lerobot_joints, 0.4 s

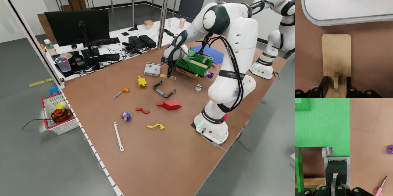R joints 54 26 -8 -90 4 115 32, 454 -24 219, 1 -1 -100, 23 -97 1, 8. L joints -18 25 -3 -127 2 150 -56, 515 339 20, 0 0 -100, 57 -82 0, 32. Camera -50 1170 752, 47 -48 -74, -66 -75 7
{"right_j1.pos": 53.9, "right_j2.pos": 26.2, "right_j3.pos": -8.1, "right_j4.pos": -90.2, "right_j5.pos": 4.1, "right_j6.pos": 115.2, "right_j7.pos": 32.4, "right_grip.pos": 9, "left_j1.pos": -17.8, "left_j2.pos": 24.6, "left_j3.pos": -3.2, "left_j4.pos": -126.7, "left_j5.pos": 1.8, "left_j6.pos": 150.3, "left_j7.pos": -55.9, "left_grip.pos": 36}

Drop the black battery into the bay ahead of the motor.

{"right_j1.pos": 53.6, "right_j2.pos": 27.2, "right_j3.pos": -7.8, "right_j4.pos": -90.9, "right_j5.pos": 4.2, "right_j6.pos": 116.9, "right_j7.pos": 32.3, "right_grip.pos": 0, "left_j1.pos": -17.7, "left_j2.pos": 24.4, "left_j3.pos": -3.3, "left_j4.pos": -126.8, "left_j5.pos": 1.7, "left_j6.pos": 150.3, "left_j7.pos": -55.8, "left_grip.pos": 36}
